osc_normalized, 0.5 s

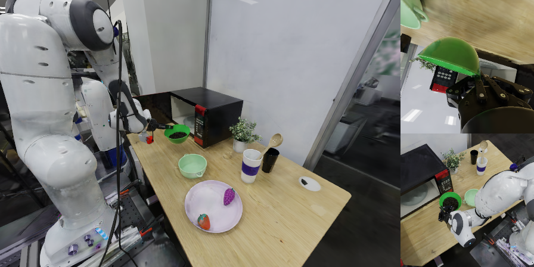R 502 272 153, 91 -6 -42, -5 97 -25, 7. Camera 67 -484 606, 58 64 -51, 74 -68 0

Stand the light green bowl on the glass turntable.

[0.091, 0.332, 0.006, -0.006, -0.005, 0.147, 1.00]
